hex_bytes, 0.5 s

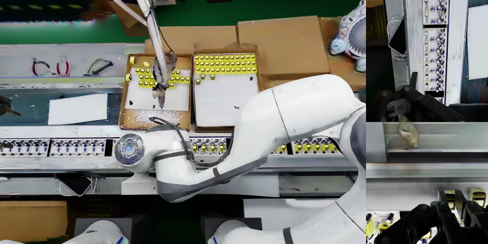R -120 771 74, 0 100 0, -100 0 0, 17. L -486 561 147, 0 100 0, 0 0 100, 88. Camera 762, 0 96 29, 100 1 0

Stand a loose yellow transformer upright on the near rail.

7F9804803800800800FFF800800800800800800000
